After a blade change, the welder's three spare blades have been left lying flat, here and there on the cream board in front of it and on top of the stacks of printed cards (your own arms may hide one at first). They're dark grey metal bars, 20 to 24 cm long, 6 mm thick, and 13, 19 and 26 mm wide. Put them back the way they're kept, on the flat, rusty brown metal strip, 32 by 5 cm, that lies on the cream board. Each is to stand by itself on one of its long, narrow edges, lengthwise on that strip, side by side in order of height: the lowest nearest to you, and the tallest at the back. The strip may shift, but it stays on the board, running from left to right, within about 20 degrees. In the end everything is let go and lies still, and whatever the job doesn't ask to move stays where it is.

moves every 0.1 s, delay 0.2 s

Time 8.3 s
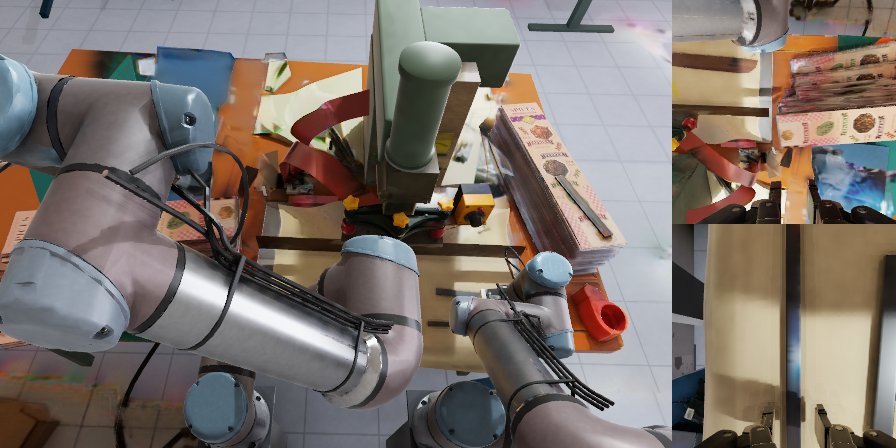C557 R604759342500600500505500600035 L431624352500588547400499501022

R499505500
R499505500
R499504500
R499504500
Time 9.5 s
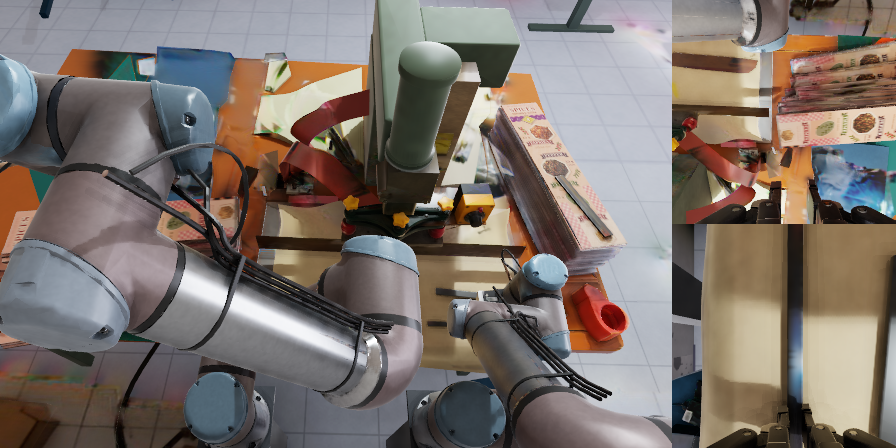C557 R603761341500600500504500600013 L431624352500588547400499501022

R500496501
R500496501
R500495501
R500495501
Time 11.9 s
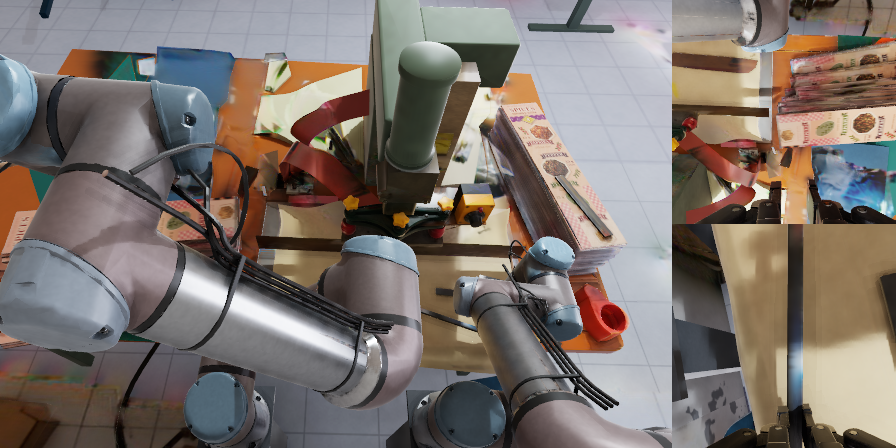C557 R593753334482596479532526591013 L431624352500588547400499501022

R453440472461543511490
R454436475460541510490
R458435479461538508490
R462437483463534506490
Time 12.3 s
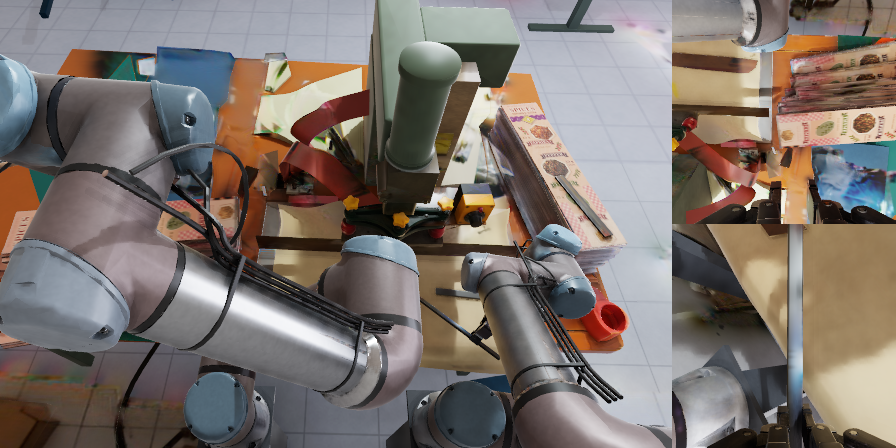C557 R582741326462584461556554563013 L431624352500588547400499501022

R468443487467530505490
R474452491473524504490
R482464494480518503490
R488477496487511502490
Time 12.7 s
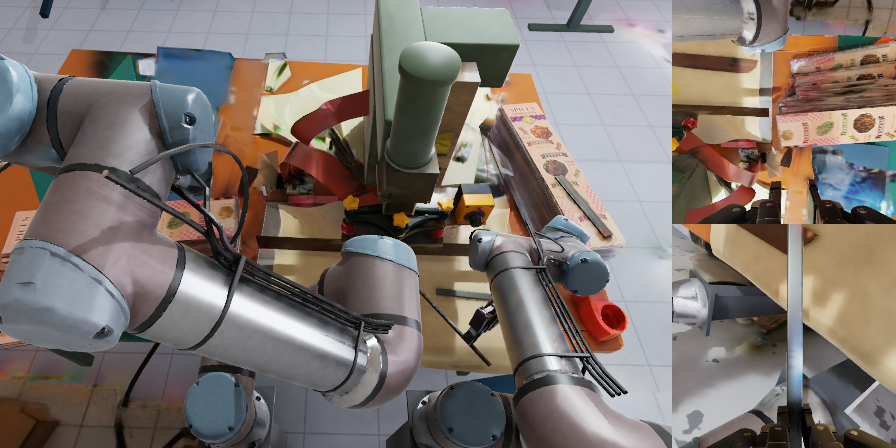C557 R573726321445568451566571525013 L431624352500588547400499501022

R493487498492506501490
R497493499496503500490
R498497500
hold
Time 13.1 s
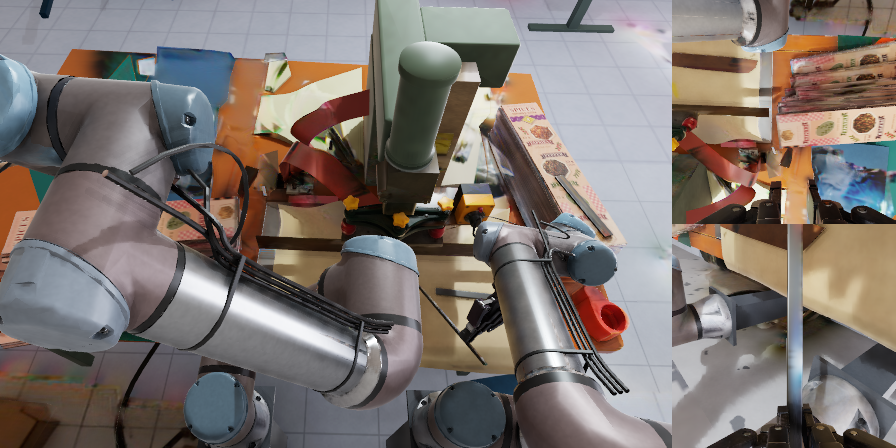C557 R569719320439561450567574508013 L431624352500588547400499501022

hold
hold
hold
hold
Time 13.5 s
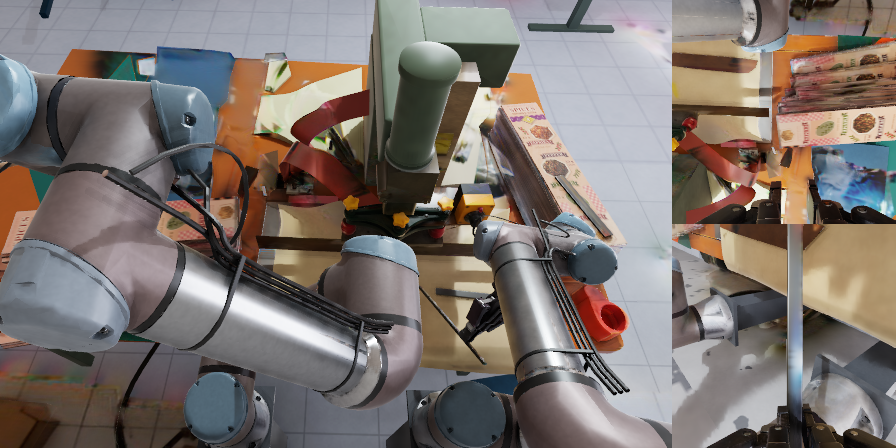C557 R569719320438560449567574506013 L431624352500588547400499501022

L499501500500501500500
L497505502500504501500
L493511504499509501500
L489520508499515502500
L486530514498521503500
L486541522498527504500
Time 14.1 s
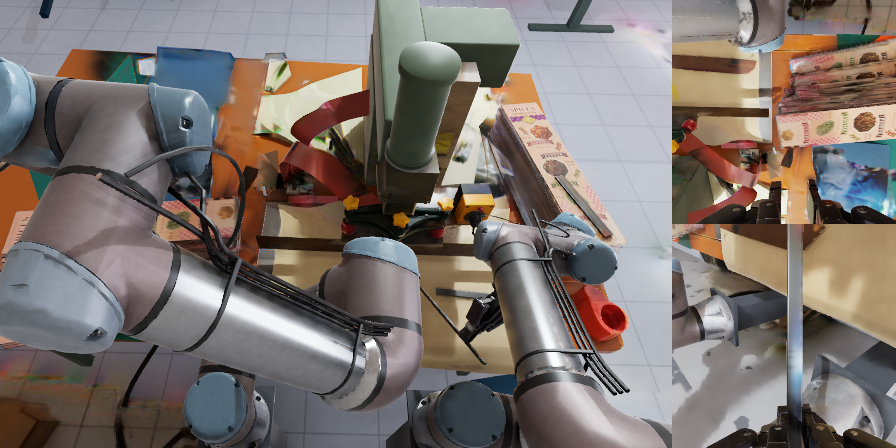C557 R569718320438560449567574506013 L430625352500588547400498504022

L488553531498533505500
L495565540498538506500
L506578549498543507500
L520590556499546507500
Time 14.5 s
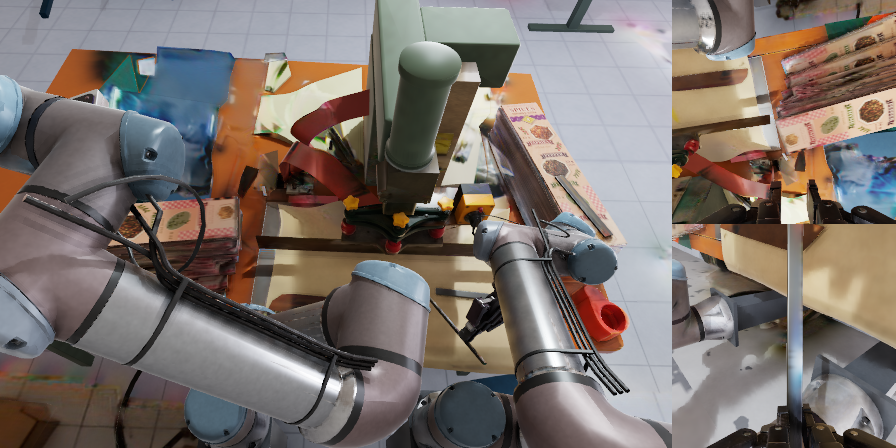C557 R569718320438560449567574506013 L426634356507589545403496525022

L538601560499549508500
L557610559500551508500
L551587544500539506500
L565592538501540506500
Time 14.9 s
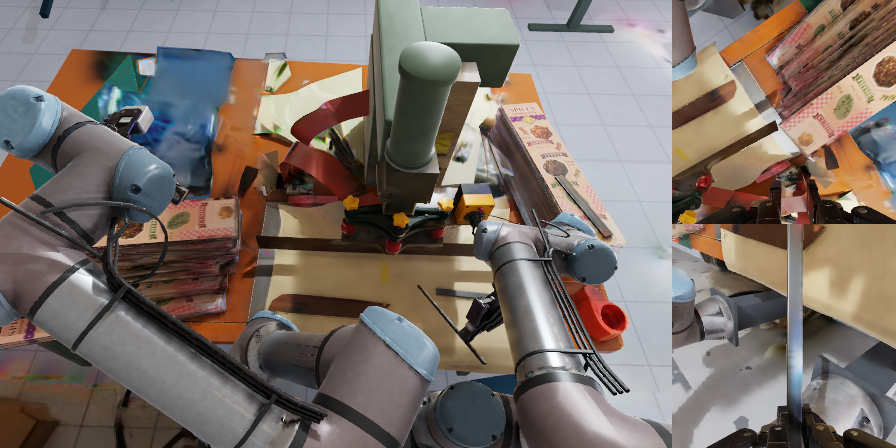C557 R569719320438560449567574506013 L429654369518591538420491559022

L579597529501541506500
L566577520501533505500
L580586512502536506500
L591592501502538506500
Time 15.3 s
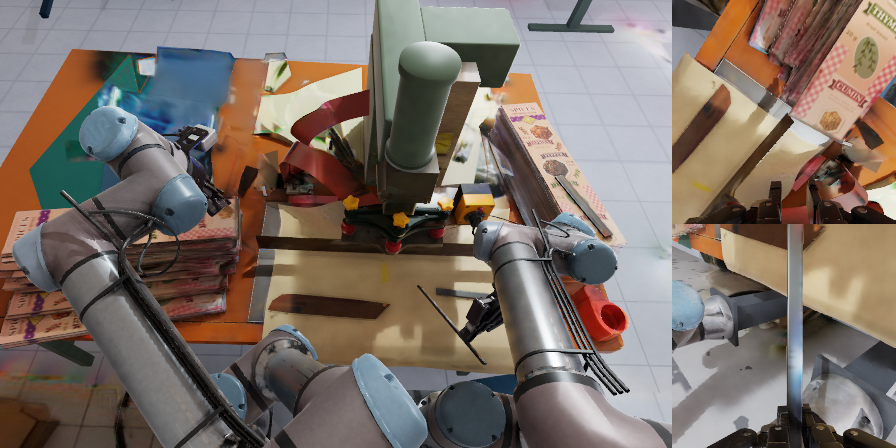C557 R569719320438560449567574506013 L443677380525592531446487583022

L575573497502530505500
L584580486502533505500
L588582475503534504500
L593586463503536504500
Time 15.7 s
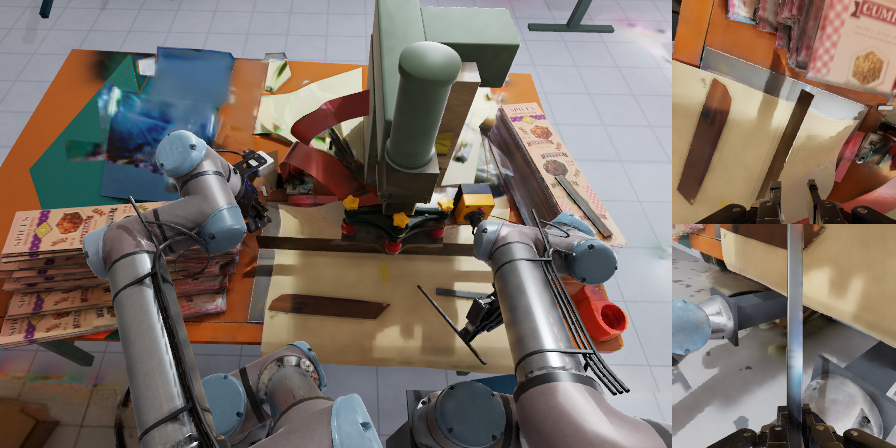C557 R569719320438560449567574506013 L463697383529593524473484595022

L573567467503529503500
L569564460503528503500
L562558456503526503500
L557554454502524503500
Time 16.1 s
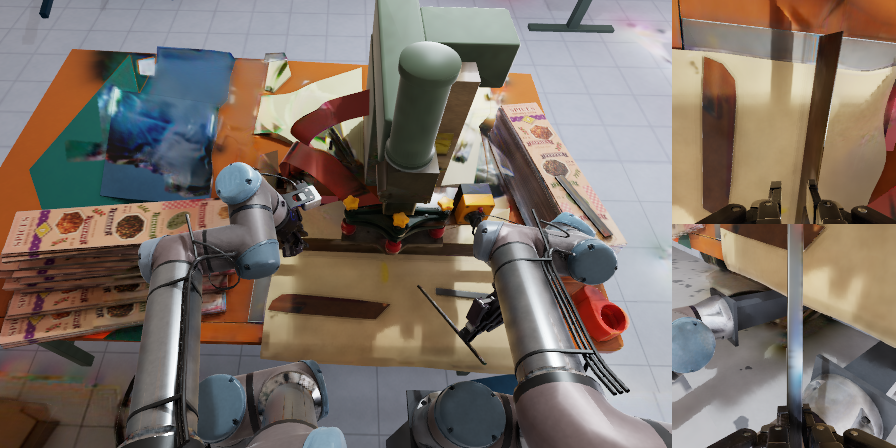C557 R569719320438560449567574506013 L483716377532593518500481598022

L548547456502521503500
L536536464502516502500
L523523475501511501500
L513514485501506501500
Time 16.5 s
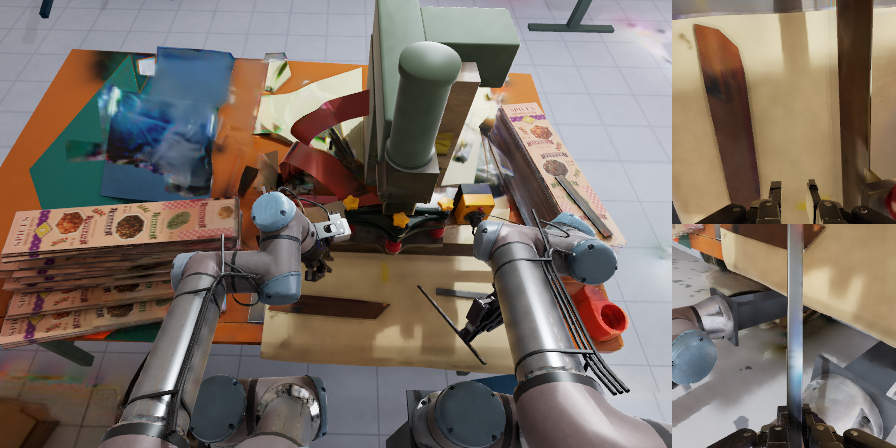C557 R569719320438560449567574506013 L497729368533594513520480596022

L507507492500503500500
L503504496
L501502498
hold
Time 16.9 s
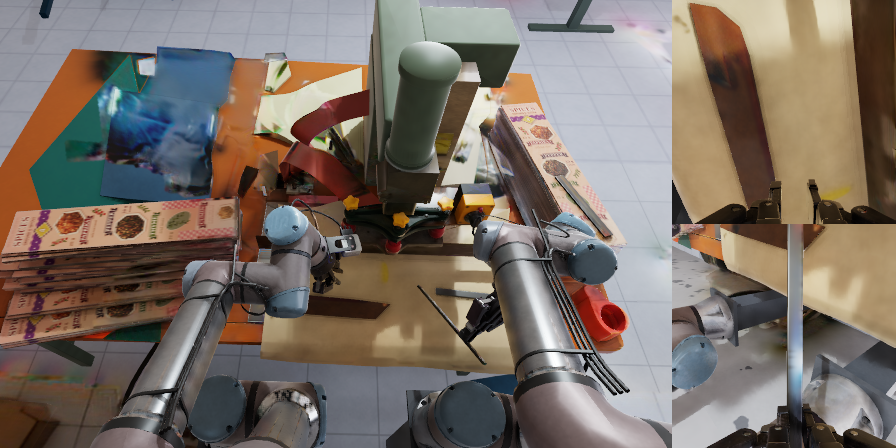C557 R569719320438560449567574506013 L502733363533594512527479594022

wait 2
L509498500502503499500
L531494496506509497500
L564488488511518493500
L599481473516528488500
L628473451520537483500
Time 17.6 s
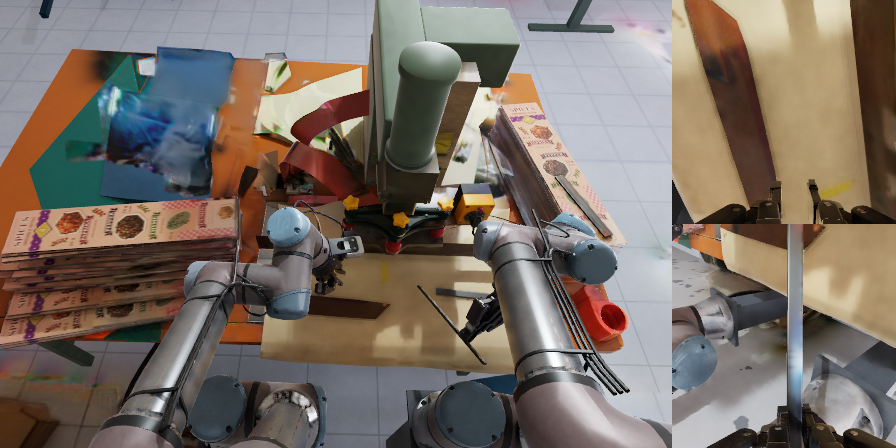C557 R569719320438560449567574506013 L505733363534593512530477593022

L607477455516531485500
L613472435517534482500
L609470419515535481500
L584476432511528485500
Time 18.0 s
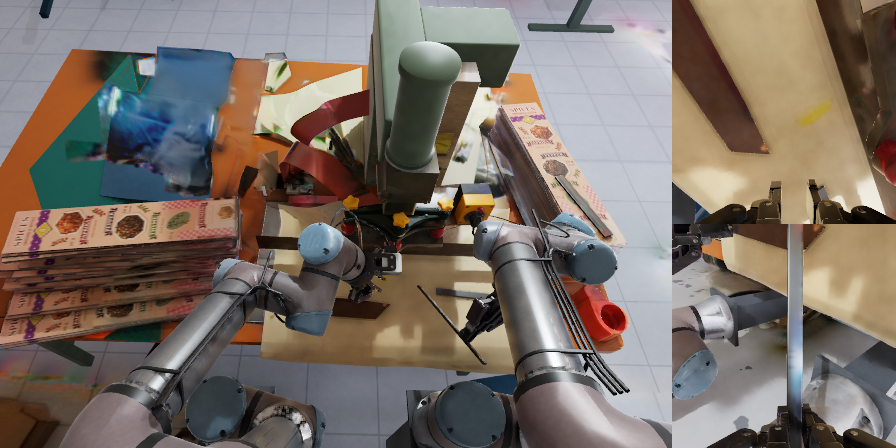C557 R569719320438560449567574506013 L530728355547587515548460578022

L576477426510527485500
L557481438507521488500
L539486455505515491500
L524491470503509495500
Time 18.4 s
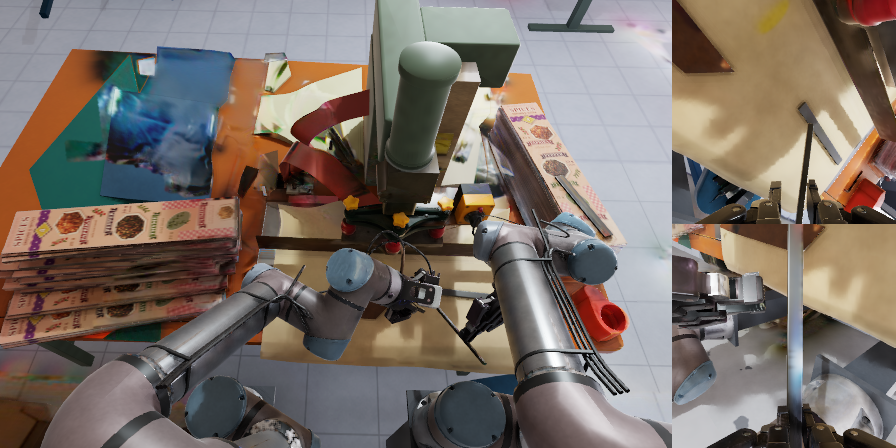C557 R569719320438560449567574506013 L553722339561578510559445559022

L513495484502505497500
L506498492
L503499497
L501499499
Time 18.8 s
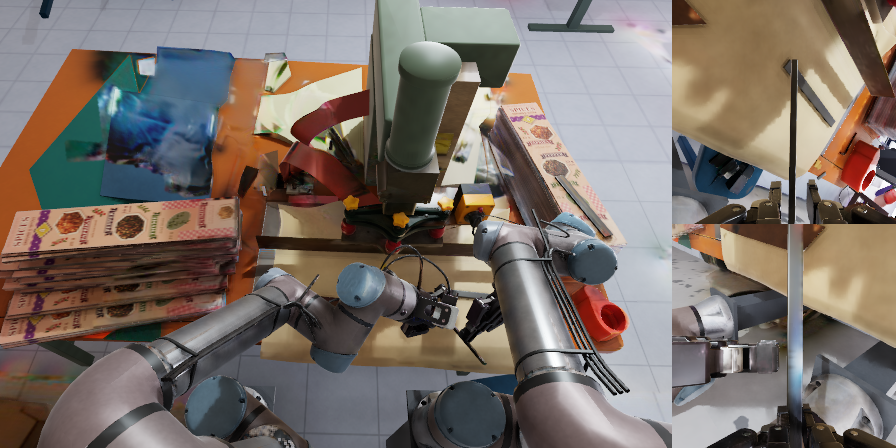C557 R569719320438560449567574506013 L561719331567574507562440551022

hold
hold
hold
L500501500
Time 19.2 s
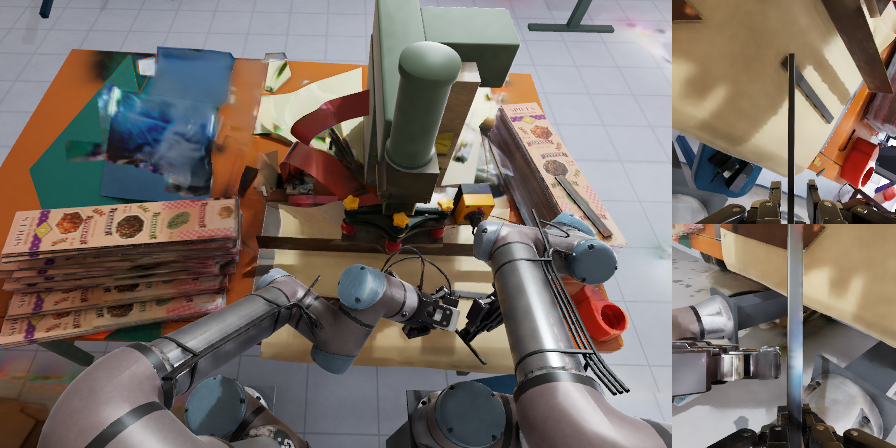C557 R569719320438560449567574506013 L562719330567574507562439550022

L501502500
L501503500
L502504499
L502505499
L502504499
L502504500
L502504500
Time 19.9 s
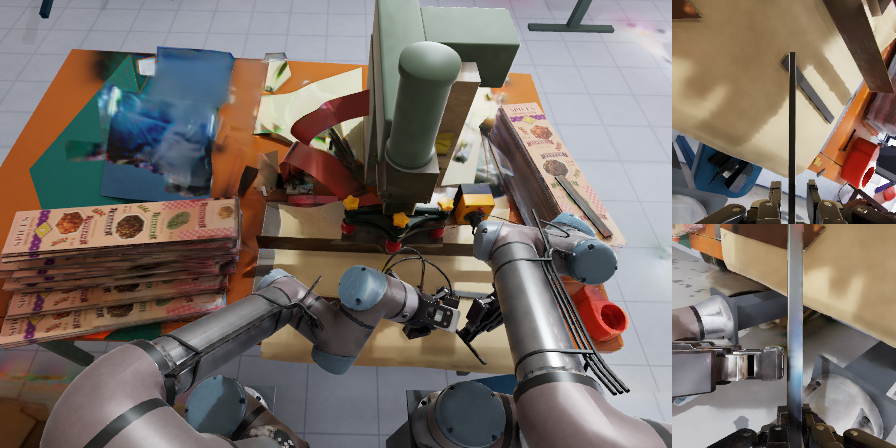C557 R569719320438560449567574506013 L562720330567574507562439550022

L502504500
L502504500
L502504500
L503504500
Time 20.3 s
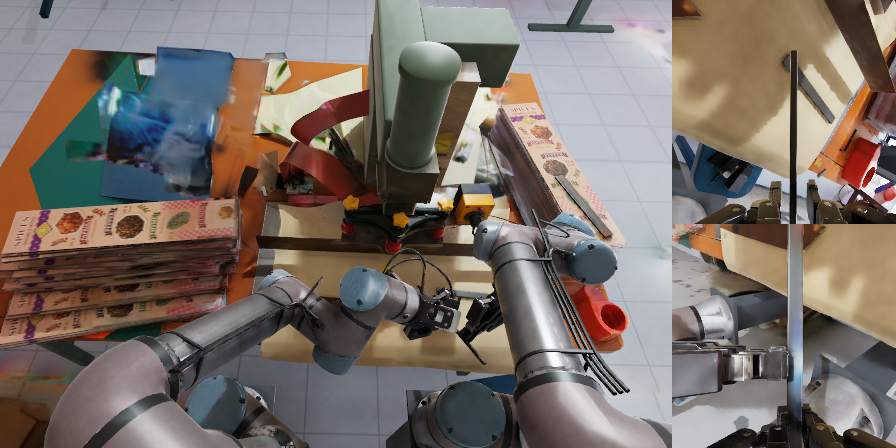C557 R569719320438560449567574506013 L563721330567574507562439550022

L502503500
L502502500500500500478
L501501500500500500478
L500500501500500500478
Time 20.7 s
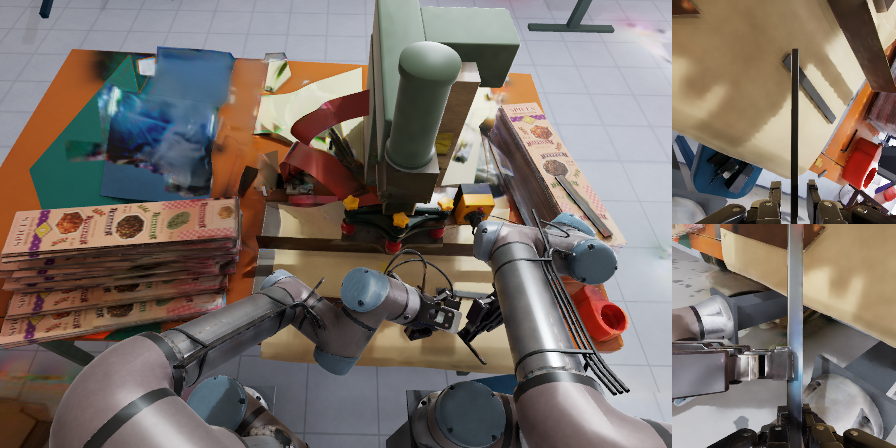C557 R569719320438560449567574506013 L563722330567574507562439550022

hold
L500500501500500500491
L500500501500500500495
L500500501500500500495
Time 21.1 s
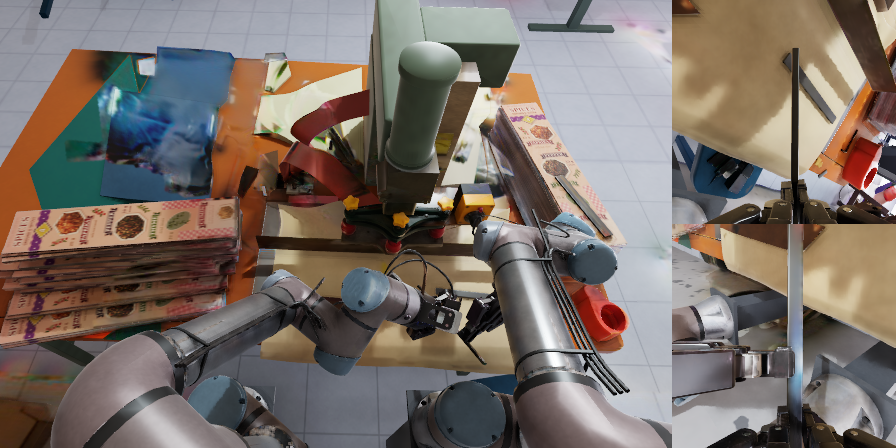C557 R569719320438560449567574506013 L563722330567574507562439550006

L500500501500500500495
R501500500500500500528
R501500500500500500528
R503498501500500500528
R504496502500500500528
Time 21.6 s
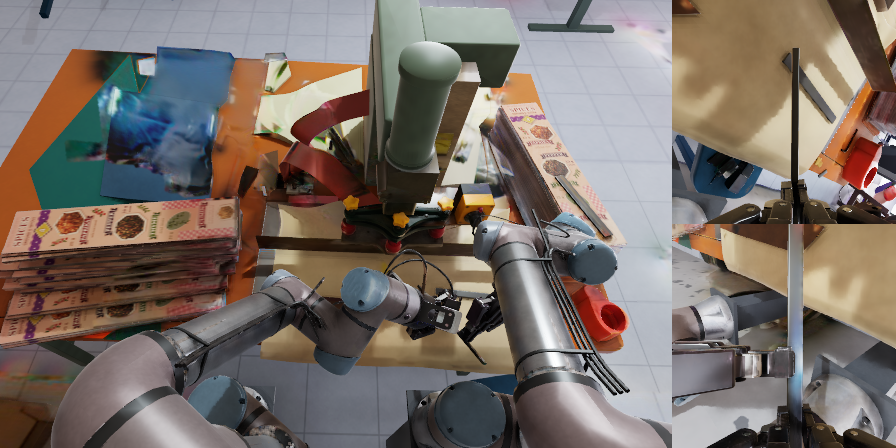C557 R569719320438560449567574506013 L563722330567574506562439550005

R507493505500500500520
R510491508500500500505
R512489509
R514488510
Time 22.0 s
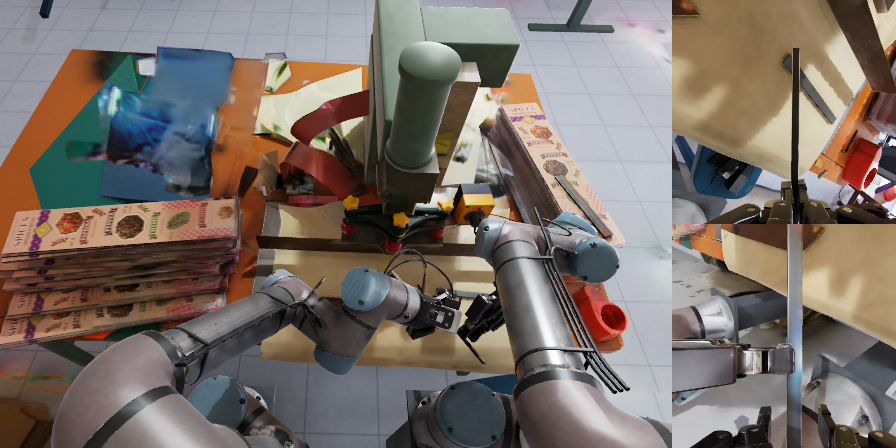C557 R570718320438560450567574506041 L563722330567574507562440550006

R511490508
R507493506
R504496504
R502498502
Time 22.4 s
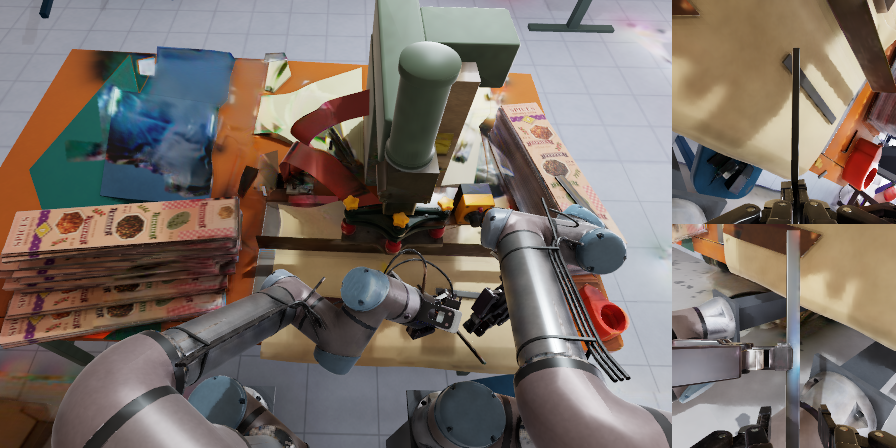C557 R573715323438560450567574506041 L563722330567574507562440550006

hold
hold
hold
L493506507498496503495
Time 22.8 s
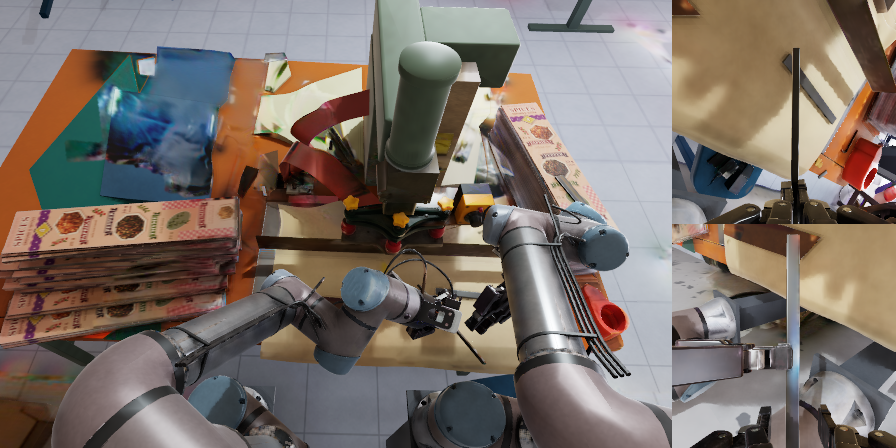C557 R573714323438560449567574506041 L563722330567574507562440550006

L474522526494486510495
L443543550488472520495
L406563570482458530495
L416554559484463527495
L389561558480456533495
L414545539485467525495
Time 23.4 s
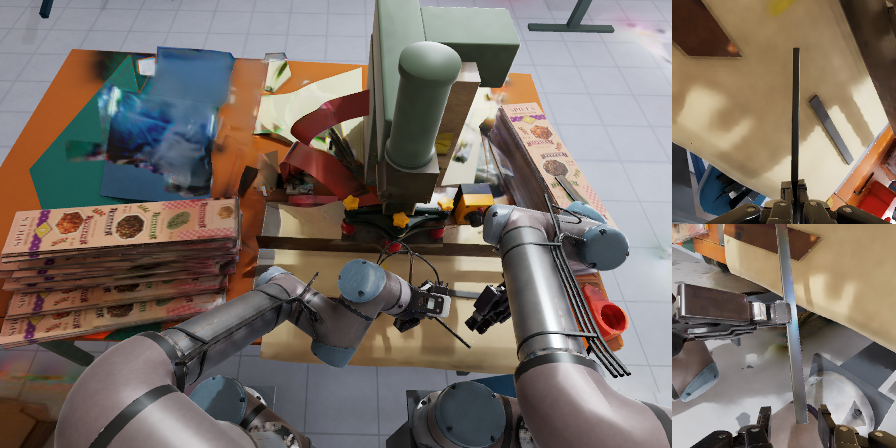C557 R573714323438560449567574506041 L552730340555583511558453567006

L391548535482461530495
L378545526481458533495
L399535518485466527495
L399529509485467526495
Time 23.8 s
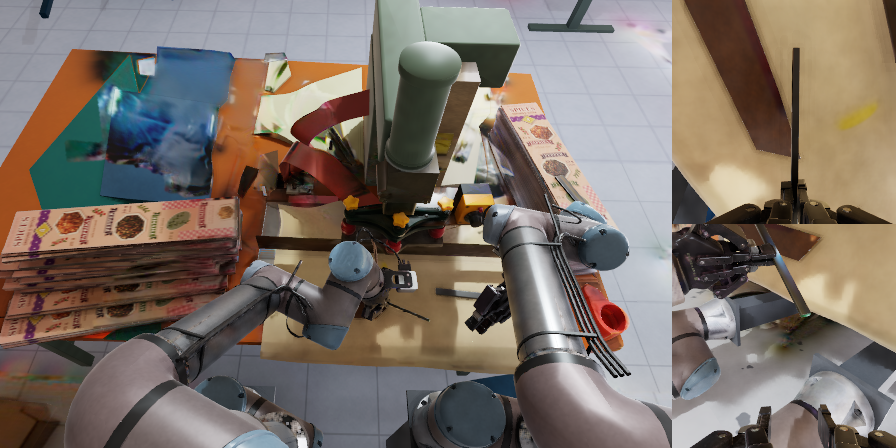C557 R573714323438560449567574506041 L528743351530595511541477588006

L420520503489475521495
L443513500492482515495
L464508498495489509495
L480505498497494505495
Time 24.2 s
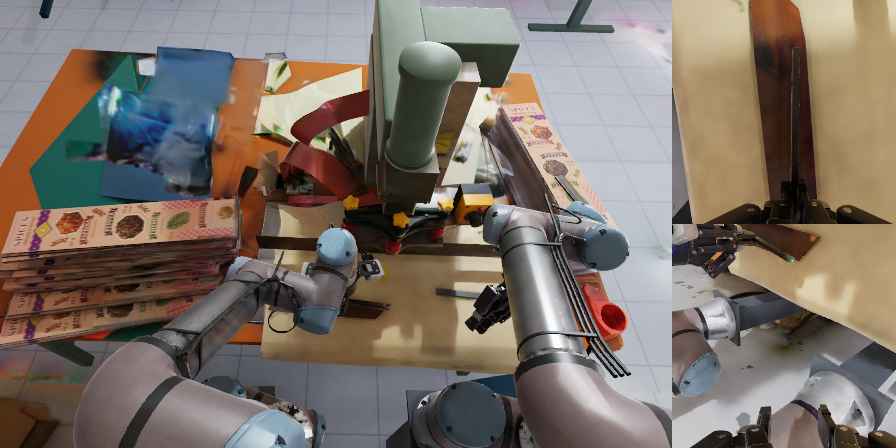C557 R573714323438560449567574506041 L504751354506600504517495598006

L490503498498497502495
L494502498
L497501499
L498501499
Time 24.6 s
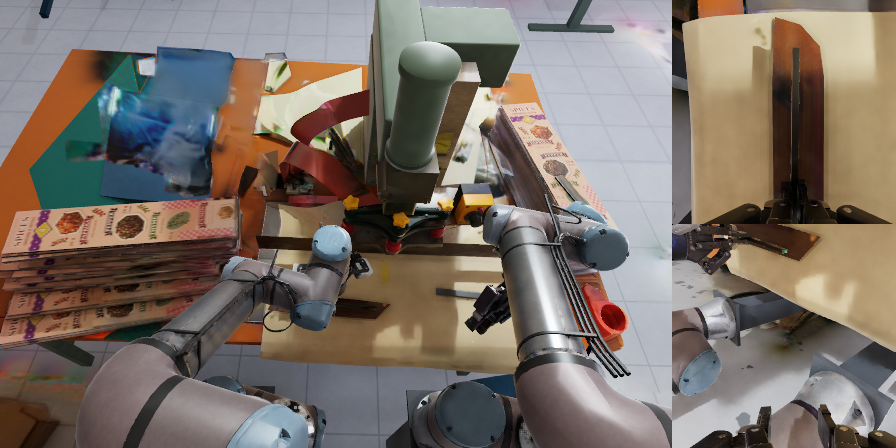C557 R573714323438560449567574506041 L498752353500600501511499599006

hold
hold
hold
hold
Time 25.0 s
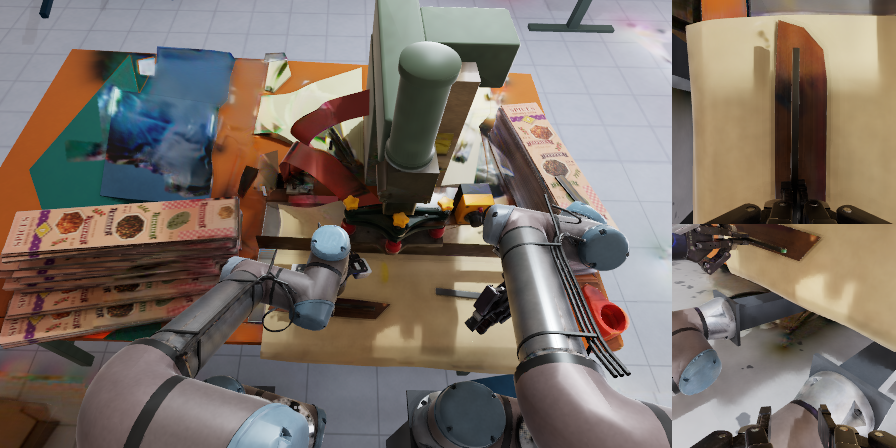C557 R573714323438560449567574506041 L497752353500600500510500600006

R501502501501499500500
R505509504505496500500
R511519508510492499500
R519531513517487498500
R527542520523481497500
R534551526529476495500
R541557533533471494500
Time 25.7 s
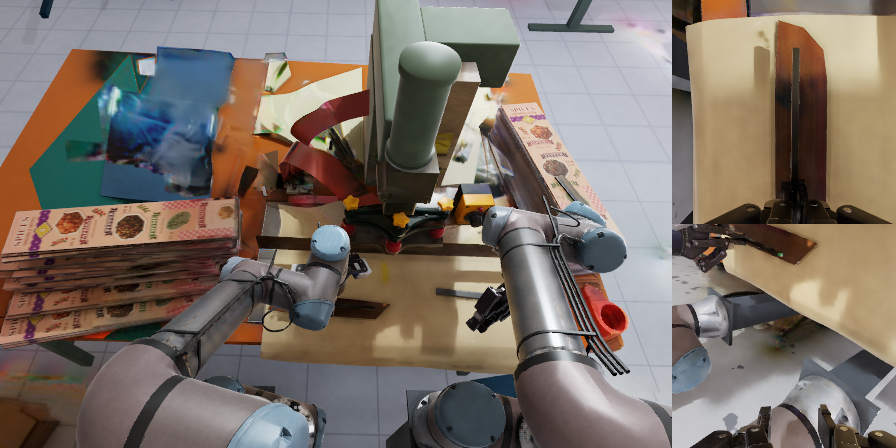C557 R576718325441564451567573516041 L497752353500600500510500599006

R547561539536467492500
R552561544537463490500
R555559548537461487500
R557553551537460485500
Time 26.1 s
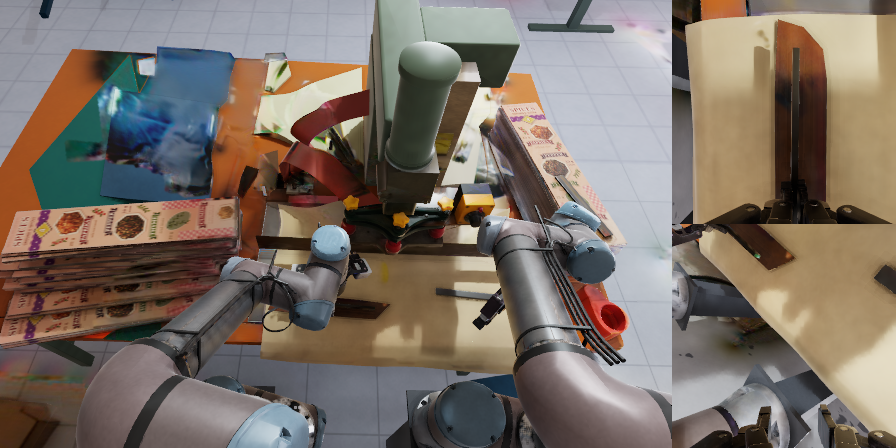C557 R585731333454579458562562549041 L497752353500600500510500599006

R557547552535461484500
R555539551532462483500
R552531548529465482500
R547523543525468482500
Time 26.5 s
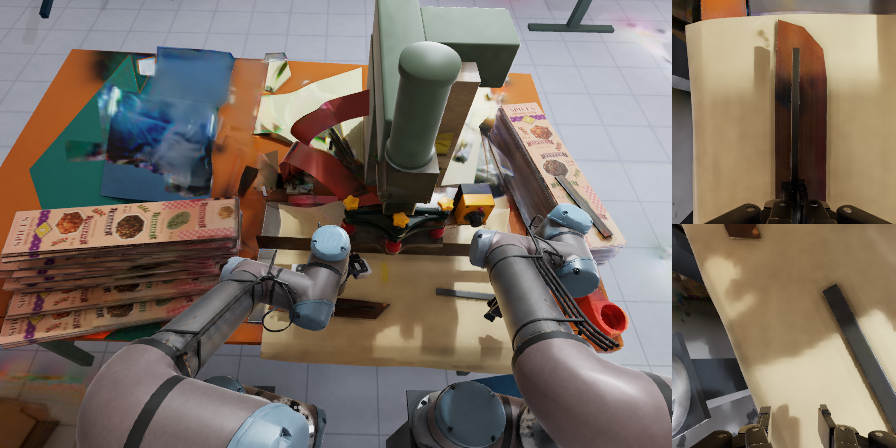C557 R598745345474593474545535582041 L497752353500600500510500599006

R540516537521473484500
R533511530516478486500
R524507522511484489500
R515504514507490493500
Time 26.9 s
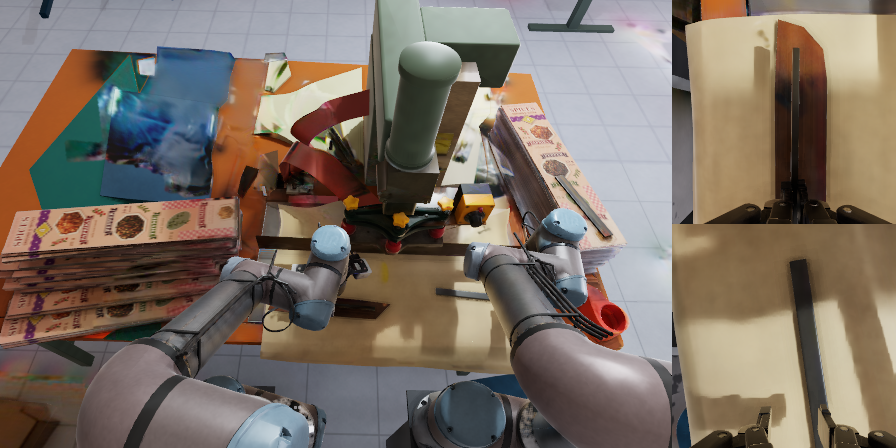C557 R609751356492599492523510597041 L497752353500600500510500599006

R509502508504494496500
R504501504502497498500
R502501502
hold
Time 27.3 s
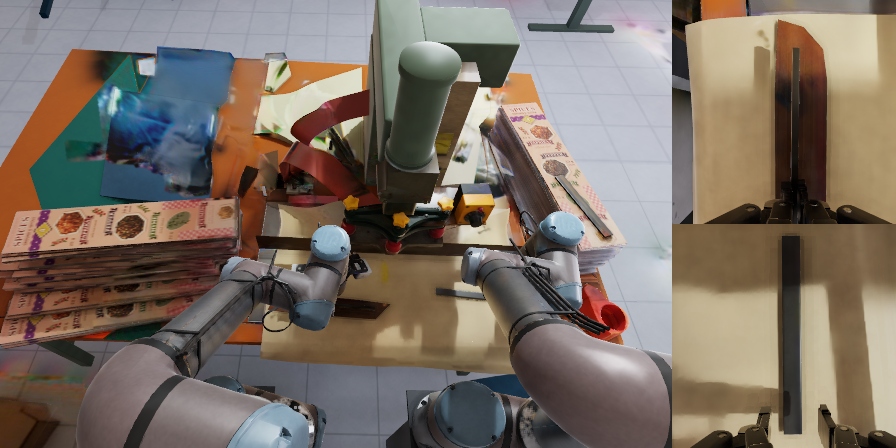C557 R613752361499600499514501599041 L497752353500600500510500599006

hold
hold
R497504500 L499502499
R494507500 L499504497
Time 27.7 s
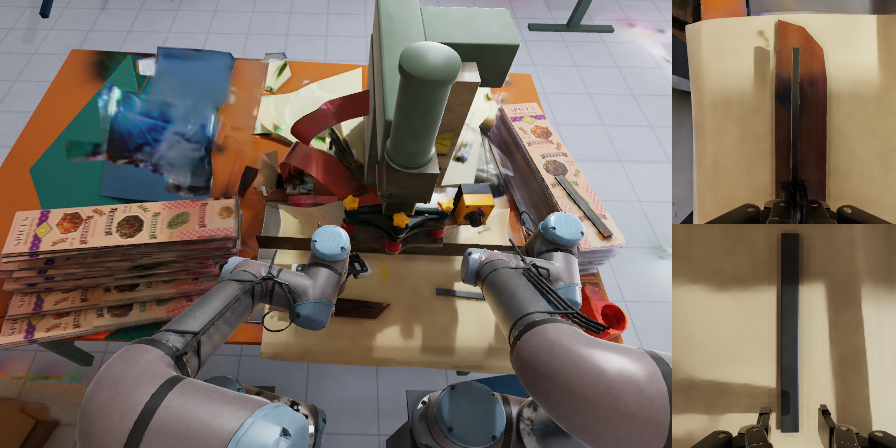C557 R614752361500600500513500599041 L497752353500600500510500599006

R491510500 L499507496
R489513500 L499509495
R488514501 L499510494
R487514501 L499510494
R487514501 L499510494
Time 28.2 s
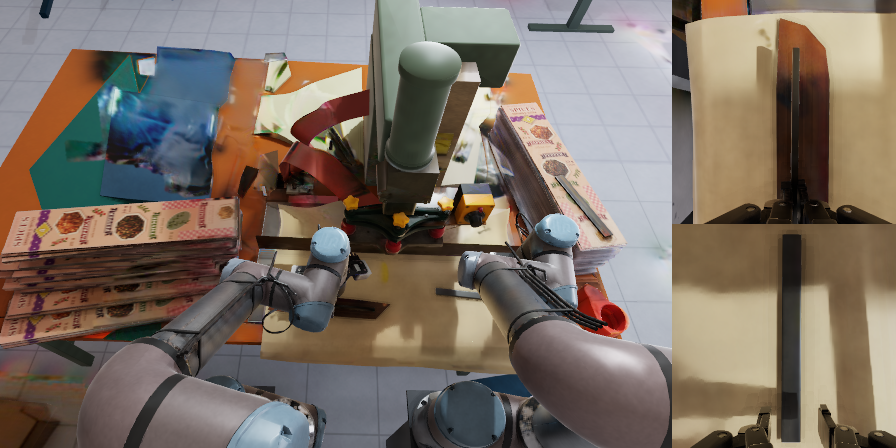C557 R612755361500600500512500599041 L497753352500600500510500599006

R487514501 L499510494
R490512501 L499510495
R493511500 L499509496
R496509500 L499508497
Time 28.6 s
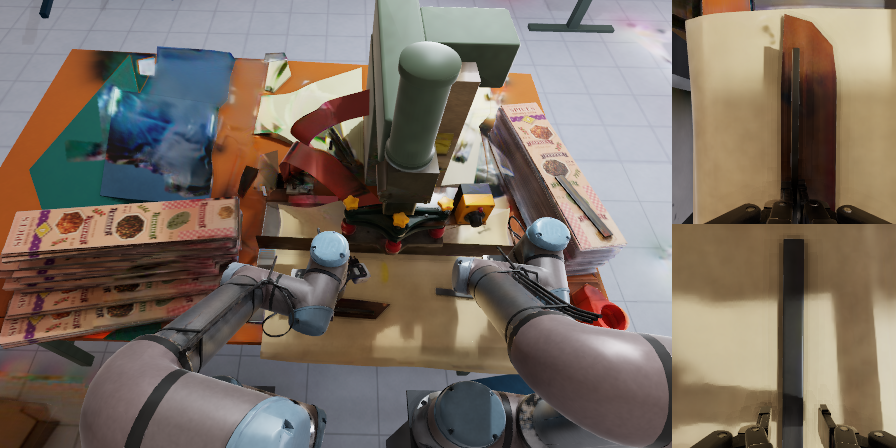C557 R609758361500600500512500599041 L497756351500600500510500600006

R498507500 L500507498
R499505500 L500505498
R500504500 L500504499
R500502500500500500460 L500503499500500500514
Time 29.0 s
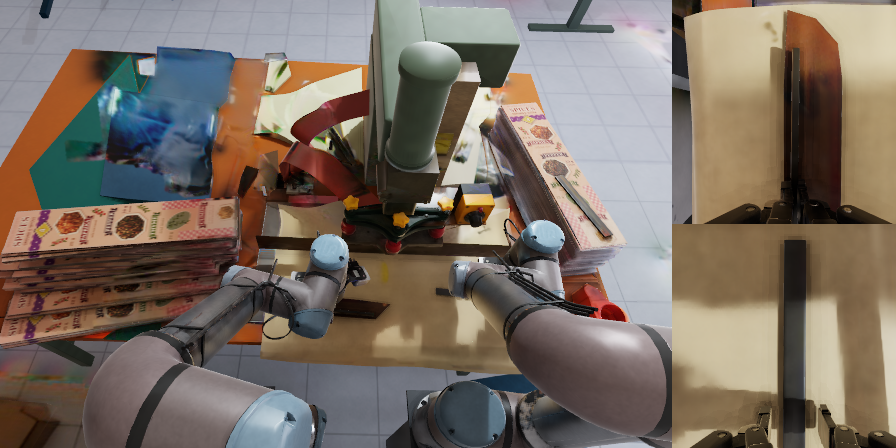C557 R608760361500600500512500599041 L496757351500600500510500600006

R500500500500500500460 L500502499500500500507
R500499500500500500460 L500502499500500500507
R500498500 L500501499500500500507
R500497500500500500472
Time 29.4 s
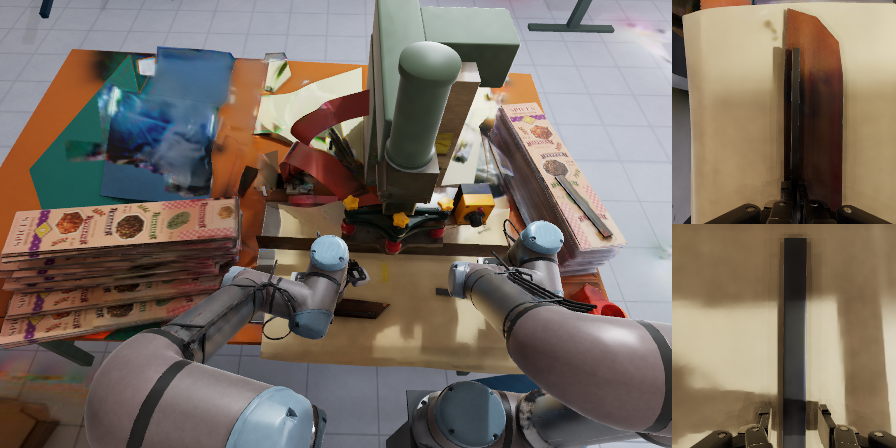C557 R608761361500600500512500599041 L496758351500600500510500600006

R500497500500500500481
R500495500500500500481 L500499499
R500494501500500500481 L500497500
R500492501 L500493500
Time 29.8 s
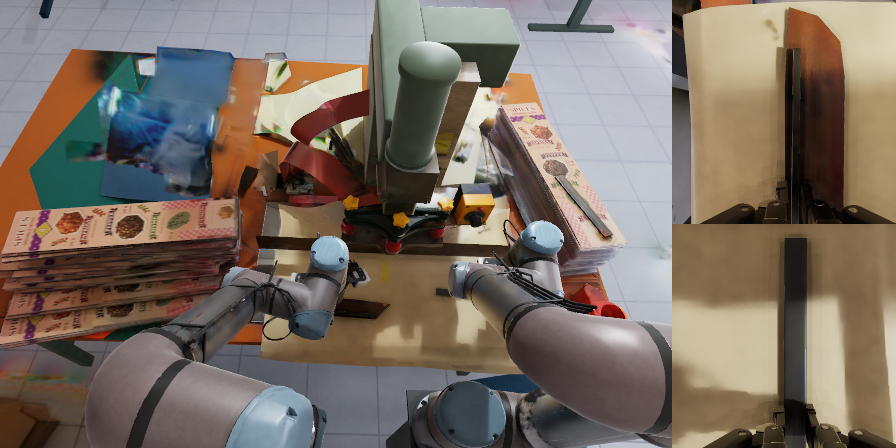C557 R608761361500600500512500599019 L496758350500600500510500600013

R500490501 L500489500
R500492501 L500488501500500500510
R500494501 L500487501500500500510
R500496501 L500489501500500500510
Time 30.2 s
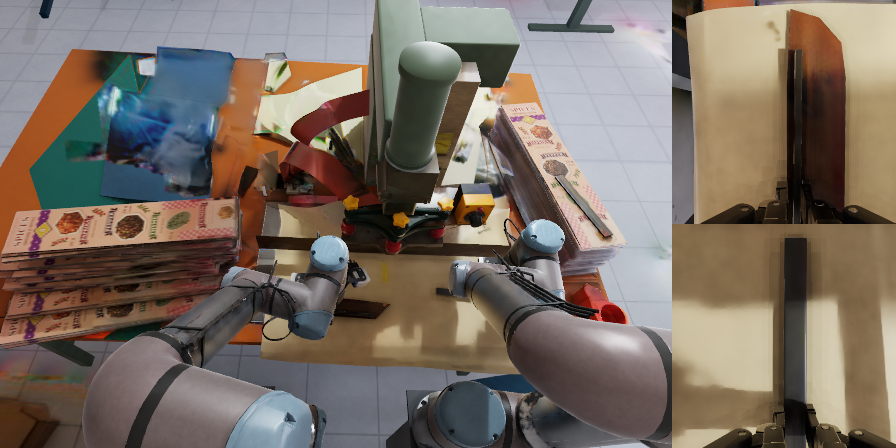C557 R608760361500600499512501599019 L496757350500600500510500600013

R500497501 L500490501500500500510
R500498501 L500491501
R500498501 L500492502
L500493502
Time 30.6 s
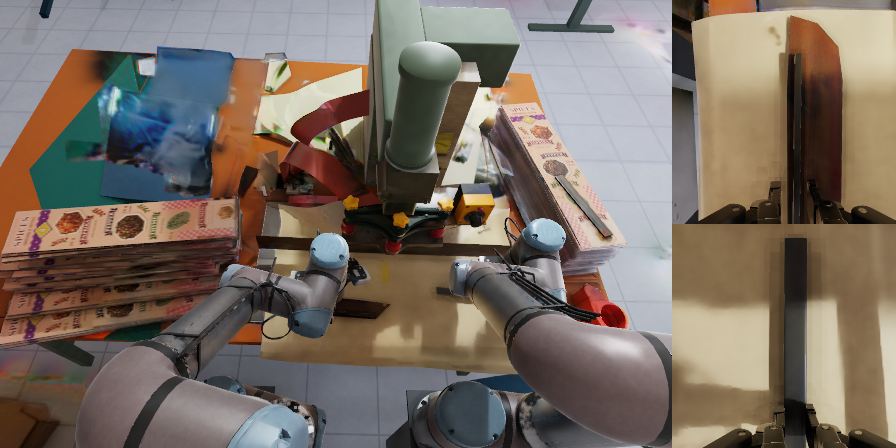C557 R608759361500600499512501599019 L496755350500600499510500600023

L500493502
L500494501
L500494501
L500494501
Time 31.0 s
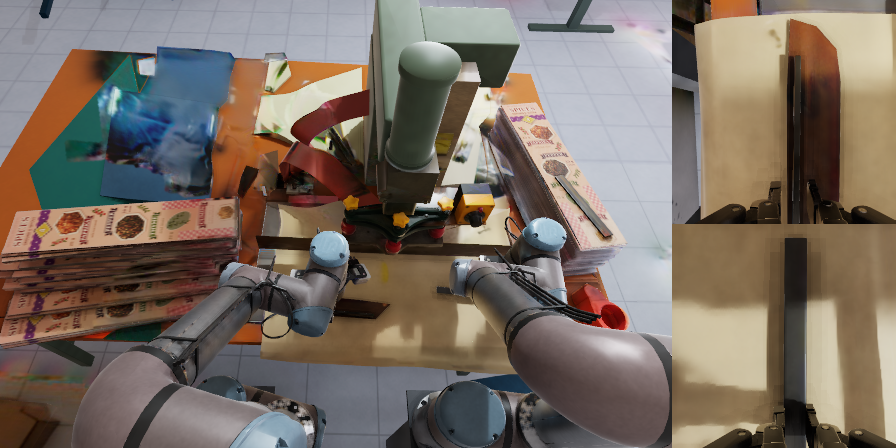C557 R608758361500600500512500599019 L496753350500600499510501600023

L501494502
L501494502
L500494502
L500494501
